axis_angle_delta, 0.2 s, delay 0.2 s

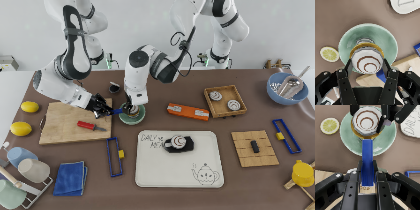R 501 -244 91, -12 61 -79, 98 20 0, 20. L 481 -147 88, -9 -18 -98, 89 -46 0, 63. Camera 1044 -44 891, -58 3 -81, 3 100 1

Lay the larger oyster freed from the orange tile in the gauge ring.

right gripper: 0.0
left position: -0.2 0.1 -0.8; rotation: 0.24 0.40 -0.89 0.5; gripper: 8.3
